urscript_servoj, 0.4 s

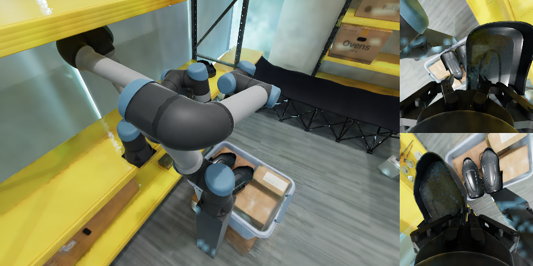R joints -185 -108 124 -95 -79 28, 309 -95 206, -17 20 -96, -57 -82 -7, 8. L joints -255 -112 130 -117 -87 141, 232 -51 215, 10 -14 -99, 60 80 -5, 61. Camera -351 -385 848, 58 38 -72, 54 -84 0
servoj([-3.2251, -1.8890, 2.1663, -1.6523, -1.3845, 0.4950]) # right
rq_move(231) # right
servoj([-4.4548, -1.9576, 2.2737, -2.0455, -1.5147, 2.4663]) # left
rq_move(71) # left

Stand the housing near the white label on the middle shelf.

rq_move(255) # right
servoj([-4.4543, -1.9556, 2.2697, -2.0421, -1.5147, 2.4666]) # left
rq_move(242) # left
